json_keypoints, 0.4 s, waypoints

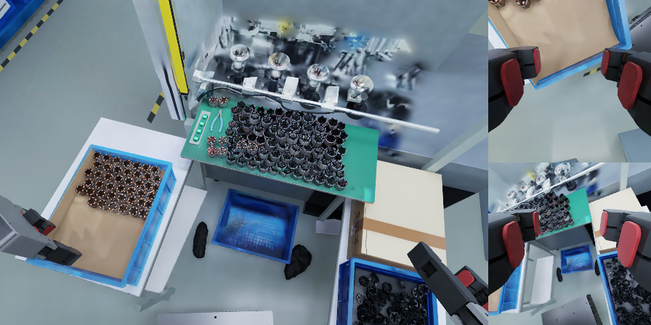R 339 -513 604, 79 -2 -61, -33 -86 -40, 106. L 458 425 327, -1 -1 -100, -69 -72 1, 106. Base. Head 0 32. Camera 272 -95 1216, 45 -3 -89, -2 -100 2
{"right": {"points": [244.3, -510.6, 677.8, 359.7, -458.8, 629.4, 318.3, -566.6, 579.0]}, "left": {"points": [458.8, 426.2, 447.1, 414.4, 379.5, 327.9, 501.7, 470.3, 326.4]}, "base": [0.0, 0.0, 0.000], "head": [0.000, 0.556]}

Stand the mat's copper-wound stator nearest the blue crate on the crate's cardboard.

{"left": {"points": [459.0, 426.2, 447.1, 414.3, 379.5, 327.9, 501.7, 470.3, 326.3]}, "base": [19.4, -6.6, -0.003]}
